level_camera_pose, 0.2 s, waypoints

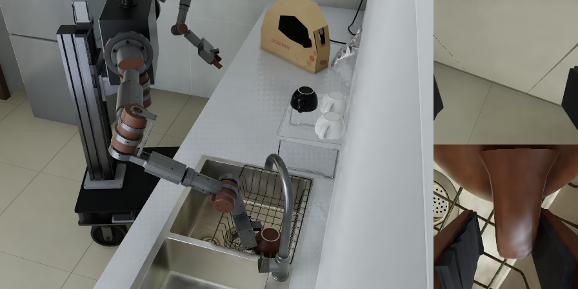R 102 1164 953, 24 97 5, 20 0 -98, 29. L 12 1254 2289, 69 73 2, 3 0 -100, 72. Base. Head -49 40. Camera 1136, 0 63 78, 100 0 0
R525791488524597505520500402029 L503813822569573502503500400072 B500500500 E500500

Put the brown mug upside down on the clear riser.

R525792488524597505521500402000 E501500
